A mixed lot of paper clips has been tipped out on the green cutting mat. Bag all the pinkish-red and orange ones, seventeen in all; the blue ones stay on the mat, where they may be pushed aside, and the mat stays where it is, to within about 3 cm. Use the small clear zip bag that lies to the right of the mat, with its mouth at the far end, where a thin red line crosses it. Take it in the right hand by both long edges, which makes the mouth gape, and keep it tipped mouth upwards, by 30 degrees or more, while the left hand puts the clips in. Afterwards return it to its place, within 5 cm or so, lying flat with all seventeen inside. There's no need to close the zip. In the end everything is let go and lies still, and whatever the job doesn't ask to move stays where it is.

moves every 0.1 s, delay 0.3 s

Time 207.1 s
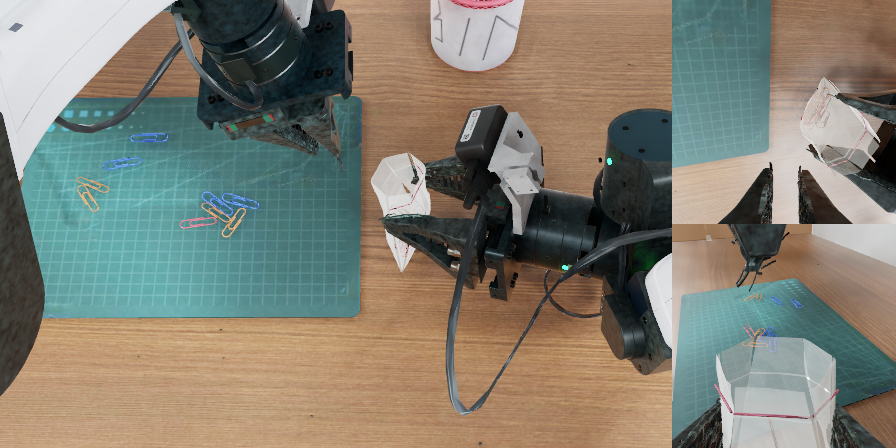C560 R503662346408520533534505594048 L491648350531595496595469504014

L459500508501482505500
L456501509500481506500
L454503509500480506500
L459501508501482506500
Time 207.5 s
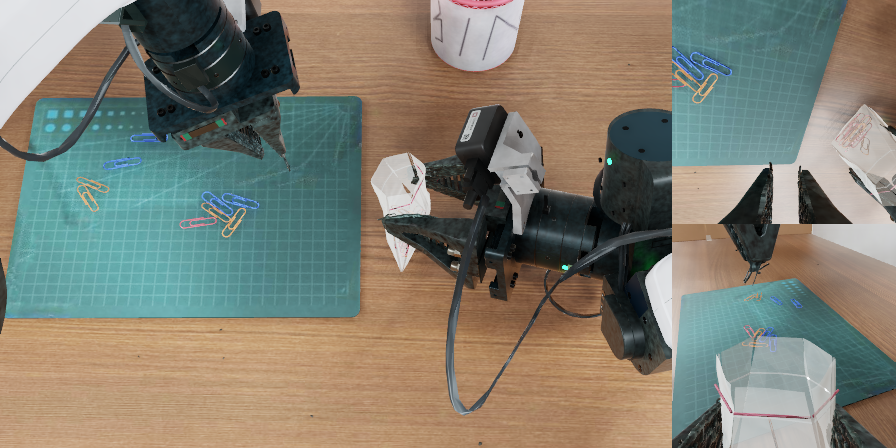C560 R503662346408520533534505594048 L479651353527596499593474525014

L456502507500481507500
L454502508500480507500
L459501507501482506500
L455503507500481507500
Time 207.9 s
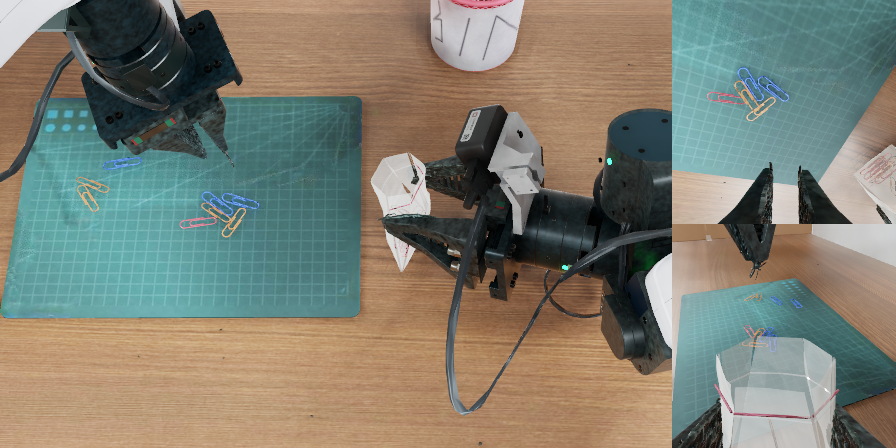C560 R503662346408520533534505594048 L469654356524597501589477540014

L454505506499479507500
L459503506499482506500
L459510506498480507500
L461517506497478507500
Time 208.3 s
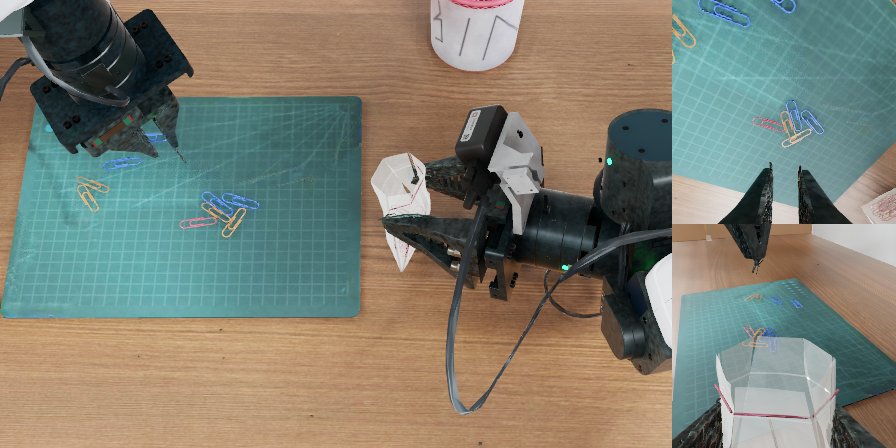C560 R503662346408520533534505594048 L457657358520598504580482557014

L469517505497482507500
L475525502495482507500
L481530502494482506500
L483532501494481506500
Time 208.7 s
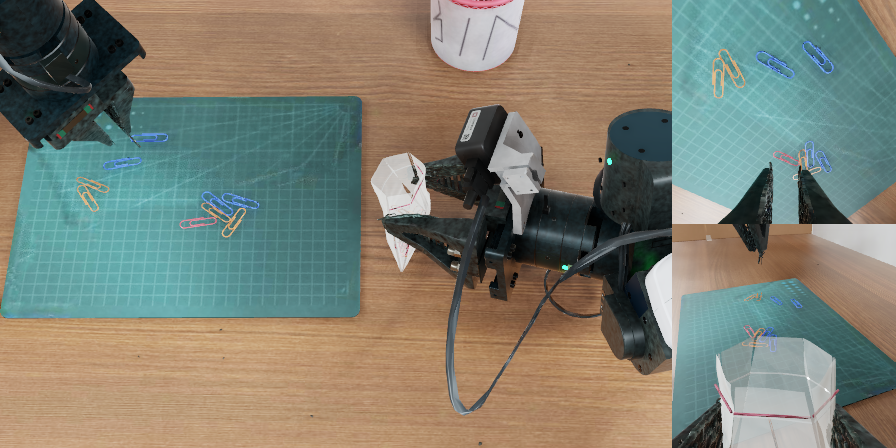C560 R503662346408520533534505594048 L447657362516598508568483571014

L485530500494483506500
L486525499494485506500
L488522499495488506500
L489520500496489505500
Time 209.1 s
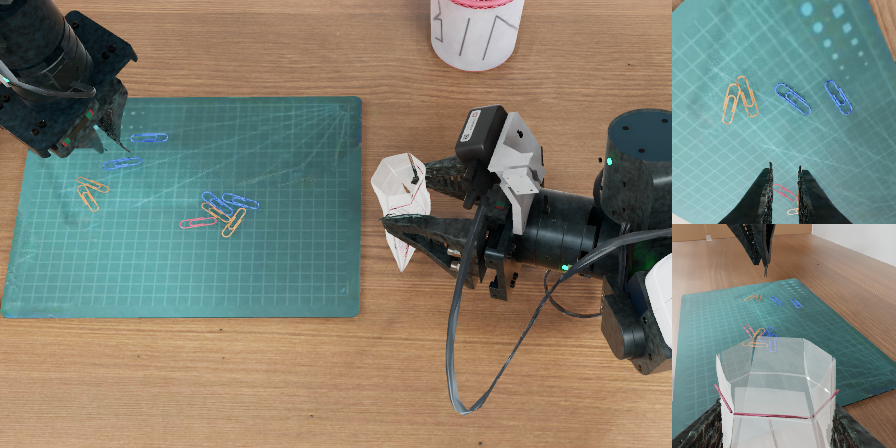C560 R503662346408520533534505594048 L444663364512599509557486581014

L489519500496490505500
L489520498495491505500
L490520498495492505500
L491517499496493505500
